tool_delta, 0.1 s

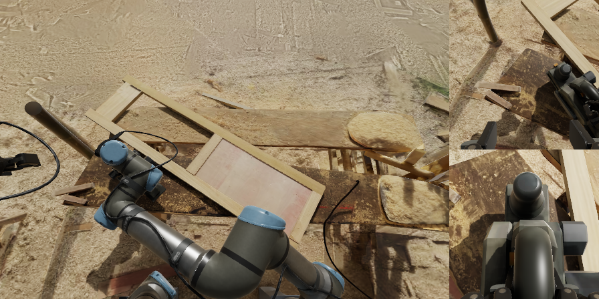R -412 904 344, -27 93 23, 63 0 77, 34. L -574 610 231, -13 93 35, 94 0 35, 74. Camera 1081, 0 90 43, 100 0 0

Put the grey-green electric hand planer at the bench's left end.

R515487498501502498467 L500500500500500500501
